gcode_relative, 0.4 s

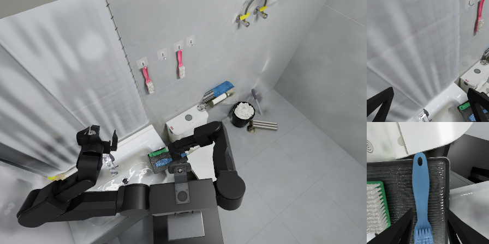R 333 19 61, 2 -11 -99, -97 -23 1, 45. L 265 308 680, 93 0 -36, -11 -96 -28, 99. Camera -119 -8 1383, 49 -3 -87, -10 -100 -2

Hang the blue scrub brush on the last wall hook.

T1 G91 G1 X5.7 Y1.2 Z-29.3 A0.2 B-0.2 C0.1 S46.4
